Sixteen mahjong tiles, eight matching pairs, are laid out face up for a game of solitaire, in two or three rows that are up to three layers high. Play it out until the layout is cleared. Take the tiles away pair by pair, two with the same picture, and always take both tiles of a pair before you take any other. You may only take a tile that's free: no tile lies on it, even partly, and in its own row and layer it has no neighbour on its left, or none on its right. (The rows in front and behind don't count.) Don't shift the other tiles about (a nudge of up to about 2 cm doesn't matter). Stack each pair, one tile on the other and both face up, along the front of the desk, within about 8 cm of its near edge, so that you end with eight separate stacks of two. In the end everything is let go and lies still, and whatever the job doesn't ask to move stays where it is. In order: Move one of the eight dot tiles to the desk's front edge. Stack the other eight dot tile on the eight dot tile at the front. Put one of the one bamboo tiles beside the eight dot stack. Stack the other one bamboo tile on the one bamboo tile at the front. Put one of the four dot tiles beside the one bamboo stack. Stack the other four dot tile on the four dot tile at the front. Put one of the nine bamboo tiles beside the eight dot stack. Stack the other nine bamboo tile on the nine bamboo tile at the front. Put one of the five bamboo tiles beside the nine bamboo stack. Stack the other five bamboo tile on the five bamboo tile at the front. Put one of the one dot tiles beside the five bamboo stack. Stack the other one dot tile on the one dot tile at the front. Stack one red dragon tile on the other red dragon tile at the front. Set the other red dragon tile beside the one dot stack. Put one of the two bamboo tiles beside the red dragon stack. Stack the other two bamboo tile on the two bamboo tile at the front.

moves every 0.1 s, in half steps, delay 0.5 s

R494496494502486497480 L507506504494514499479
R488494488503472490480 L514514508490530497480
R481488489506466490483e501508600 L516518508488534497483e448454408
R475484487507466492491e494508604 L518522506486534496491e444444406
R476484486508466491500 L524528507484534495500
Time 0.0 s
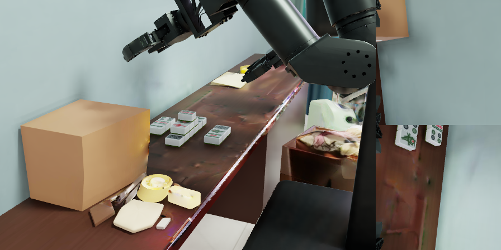C520 R539590594422560520524500597082e663517557 L466553502429556543551500586083e566544434

R475484483506466490500 L523526509486534496500
R472482481505466491500 L527528514487536495500e443434436
R472482481507466492500 L526530511486534496500e439430443
R473482479507464492500 L529530510486534496500
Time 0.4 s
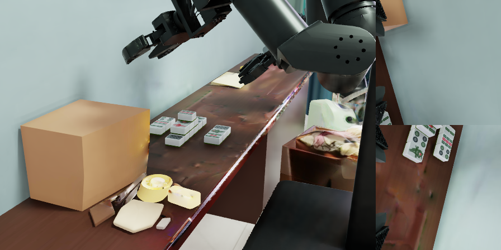C520 R537590591424565506505497600063e663518570 L469555505440560552568504574064e559538423

R473482479505464491500 L529530510487536495500
R472482481505466491500 L526528511486536496500
R472484481505466491500 L522526511486534496500
R472484481505466491500 L524526514486534496500
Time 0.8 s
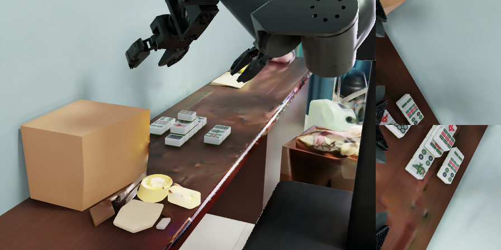C520 R533587587430570491480493598062e658521587 L474560508456567560584508554063e548526409

R474486482507466492500 L522526513488534497500
R474486482507466492500 L524524514488536497500
R476486481506466490500 L522524511486534496500
R475486483506466490500 L520522514488534497500
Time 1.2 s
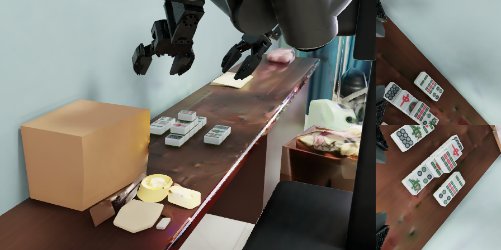C520 R528585582439576476455493589062e647523605 L480565511474574563595509529063e536514403

R476488486505468491500 L518520513489532498500
R482494494505480496500 L509514508493520500500
R484494495505484496500 L507510509494518499500
R490494489504482493500 L511512509494520499500
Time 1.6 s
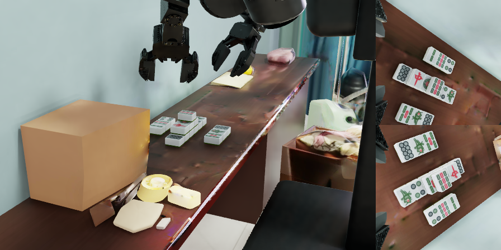C520 R524582578452581465434494575062e632522619 L486571514493580560600507503063e524507403

R487494495503482495500 L508510510496518500500
R490496497502486497500 L508508507496514500500
R492498498505484496500 L506508506494516499500
R491496495504480493500 L508508507492520498500
